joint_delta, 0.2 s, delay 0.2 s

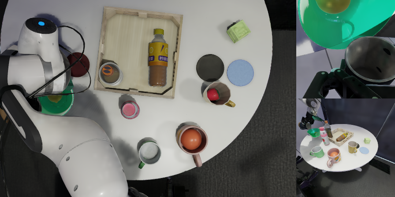R joints -3 60 34 -72 5 104 -86, 563 342 137, -52 38 -77, -84 -38 39, 78. Camera 539 -33 1078, 5 -1 -100, 2 -100 1

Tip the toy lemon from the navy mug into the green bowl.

R603416422474412494685459
